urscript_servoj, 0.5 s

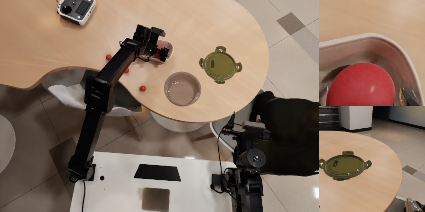R joints 2 2 1 -2 9 -2, 246 -323 153, 99 -11 -11, -11 -99 3, 88. L joints -21 146 129 -33 22 -2, 581 29 40, 40 -53 -75, -50 -81 30, 75. Camera 23 9 915, 30 1 -95, 7 -100 2
servoj([0.0395, 0.0349, 0.0143, -0.0399, 0.1568, -0.0325]) # right
rq_move(0) # right
servoj([-0.3678, 2.5563, 2.2451, -0.5703, 0.3761, -0.0269]) # left
rq_move(38) # left

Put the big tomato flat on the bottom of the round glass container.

servoj([-0.3666, 2.5564, 2.2421, -0.5650, 0.3743, -0.0293]) # left
rq_move(68) # left
